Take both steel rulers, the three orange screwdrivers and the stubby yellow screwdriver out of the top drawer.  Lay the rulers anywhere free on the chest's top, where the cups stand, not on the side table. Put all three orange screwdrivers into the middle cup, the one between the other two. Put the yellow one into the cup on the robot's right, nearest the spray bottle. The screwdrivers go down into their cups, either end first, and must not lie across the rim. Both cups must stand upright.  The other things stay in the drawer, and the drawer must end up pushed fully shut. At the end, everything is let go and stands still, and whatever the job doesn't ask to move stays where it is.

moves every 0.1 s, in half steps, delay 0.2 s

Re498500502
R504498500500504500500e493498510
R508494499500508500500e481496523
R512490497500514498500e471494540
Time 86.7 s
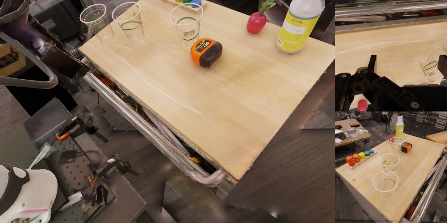C559 R444559317502595533432477570087e344481229

R520488497500522498500e458492561
R526488494500528496500e449490579
R534490494500534496500e448488598
R542494493500538496500e449486613
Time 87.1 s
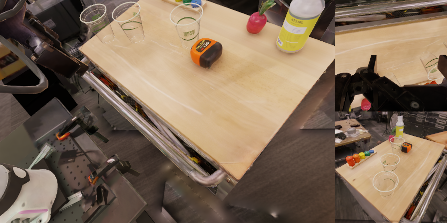C559 R444558317504594533436477573087e340481233

R548500493500542498500e456486629
R554510493500544498500e465486643
R561518490500546500500e476488654
R567528488500548500500e490490663
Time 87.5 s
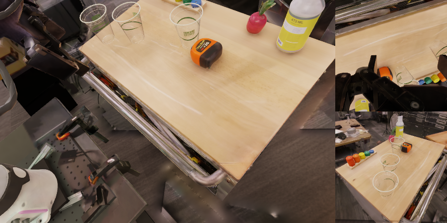C559 R449557317511594532452477584087e332480250

R571540483500550502500e507492670
R575550479500550502500e523496673
R579560475500550504500e541500672
R580570469500552504500e559502667
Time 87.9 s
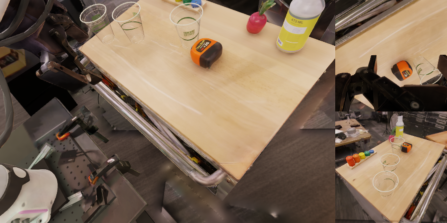C559 R456563314517594529475476594087e330480272

R580580463502552506500e576504659
R577588455505552508500e592506648
R573596449505552510500e605508636
R569600445507550510500e616510621
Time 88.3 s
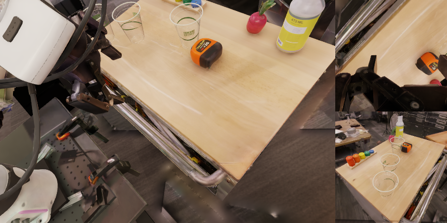C559 R464573310521595525499475597087e335481292

R563604444509550509500e621510604
R554604442508548507500e624512588
R546602441510548507500e623512570
R538598443510544507500e620510556
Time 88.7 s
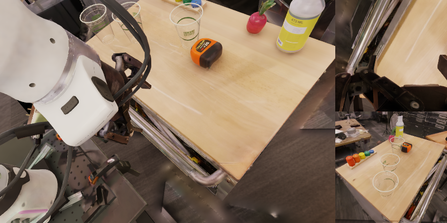C559 R472591300521595522531472591087e351484312

R531592448510542507500e617510543
R527584452510538505500e608508529
R523576458510536503500e599506520
R520566467510530503500e587502510
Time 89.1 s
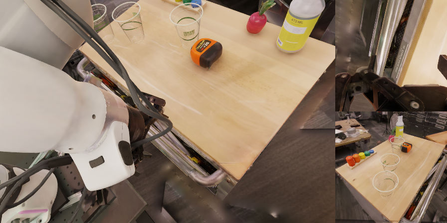C559 R474604292521595521550471582087e364486320

R516554473508526501500e574500503
R515540481506518500500e560498498
R515526489504512498500e544494493
R516514497502506498500e530492492
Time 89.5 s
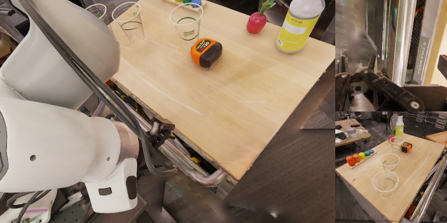C559 R474614286521595522564470571087e375488324

R516506501
R516502503
R516502503
R514502503
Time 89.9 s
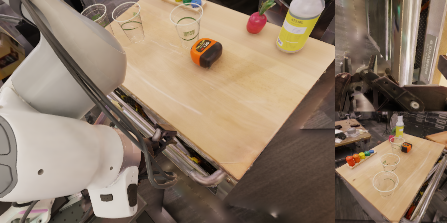C559 R474617285521595522566470568087e378489324

R512502501
R508500501
R504500500
hold
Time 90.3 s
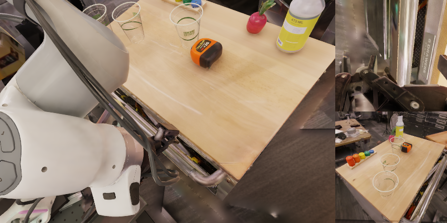C559 R476617285522595522567469568087e379488323

hold
hold
hold
hold
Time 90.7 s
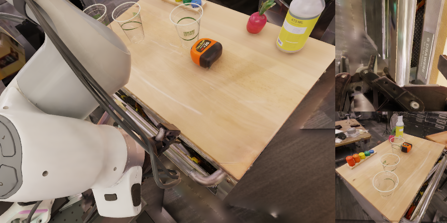C559 R476617285523595523566468568087e381487323

R500524500
R500548500
R502568500
R504576498498500502500
R508572495
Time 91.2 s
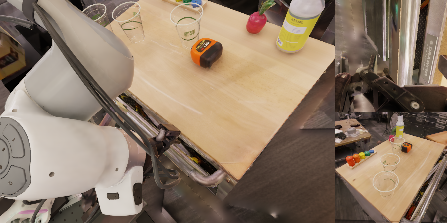C559 R475622286523595523566468568087e384489324

R512566493
R512558493
R511552491496500498500
R509542491
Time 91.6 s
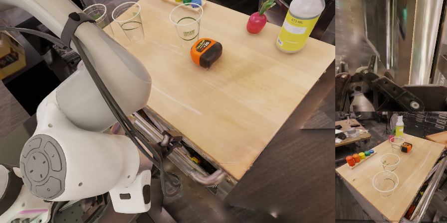C559 R476631287522594524566467567087e391492325

R507536490494498500500
R505530488492498505500
R503526488492498507500
R497518484489500511500
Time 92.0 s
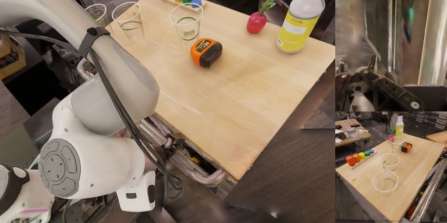C559 R476637287523595523566468568087e395496328

R493512478487500513500
R486506475481502519500
R484502471477504523500
R482496469472504526500
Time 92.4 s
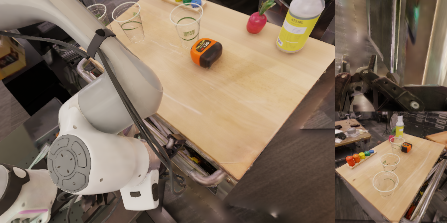C559 R476638287520596521566471570087e396498329

R478492465468504528500
R475490459464504528500
R471488458462504531500
R471486456460504531500
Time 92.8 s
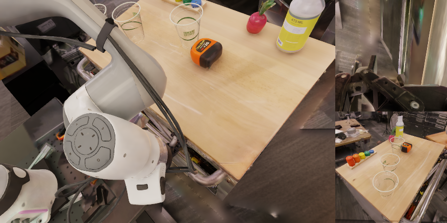C559 R475638286509599513568485572087e395498330

R469486456458504533500
R469486456460504531500
R469488458462506531500
R471488458464506528500
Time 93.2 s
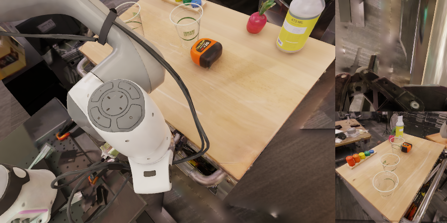C559 R472636283495600497568506573087e392501332

R471488458464506528500
R473490462469506522500
R478492465475506516500
R482494469481506509500
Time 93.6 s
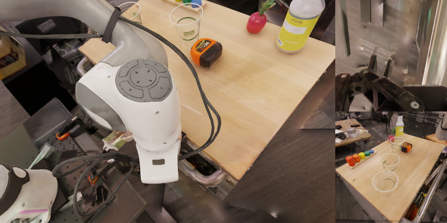C559 R471635281485598487566519572087e391504335

R482492473482506507500
R482492473484506507500
R484494475486506507500
R486494475488504505500
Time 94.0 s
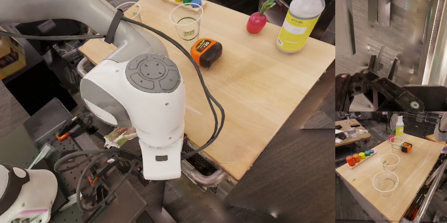C559 R470634280482597483566524571087e391507336

R486496477490504505500
R486496477492502505500
R495498484500502498500
R502500494507502492500
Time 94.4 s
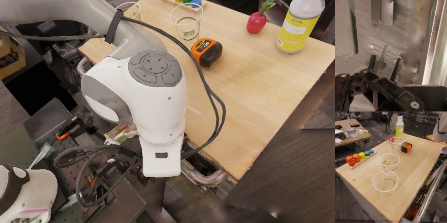C559 R470634280481596481566527570088e390509338

R510502501519502481500
R517506509528502470500
R521502513536500464500
R519498521540498461500
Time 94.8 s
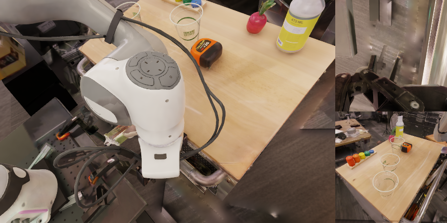C559 R470634280484597484568523569087e389509338

R516484529543498459500
R516472535545498459500
R512456535547498457493
R510444533549500457493
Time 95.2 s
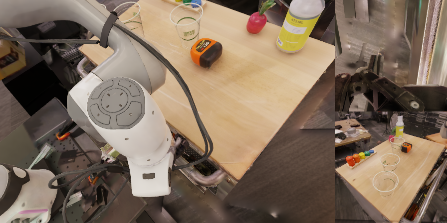C559 R474635280503600500570498572087e389504335

R504440530549500457488
R498444526549500457493
R491454523549500457485
R487464521549500459490
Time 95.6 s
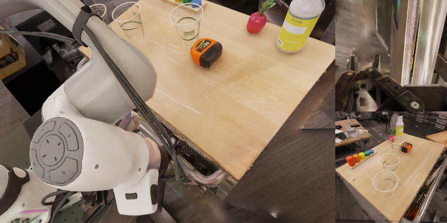C559 R477628282520596517567474570076e389496329

R487470515549500459483
R489474511547502457491
R494476504547504457483
R500476500547504455490e589448394
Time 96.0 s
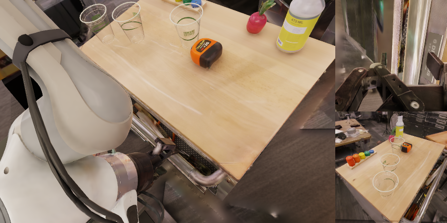C559 R476624284536585538558448562057e392488321

R504480500534506466492e574456407
R508484501522506475500
R510486507513506483500
R509490513507504488500
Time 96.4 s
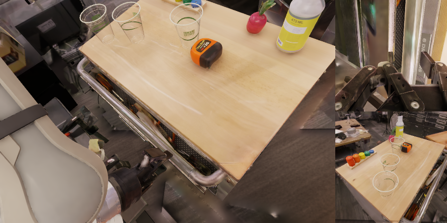C559 R475621283549569553548428549043e401484314

R507494514505504492500
R505496510503504492500
R502498504504504494500
R500498498502504496500
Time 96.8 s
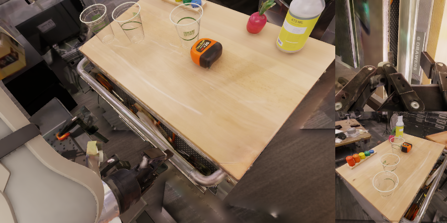C559 R476621285551566555546425548043e403482310

R500498496
R502498496
hold
R502502496
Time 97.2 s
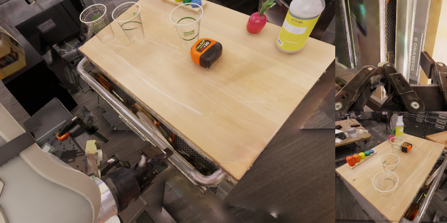C559 R476620285554564555545423546043e403481308

R502502496
hold
hold
hold
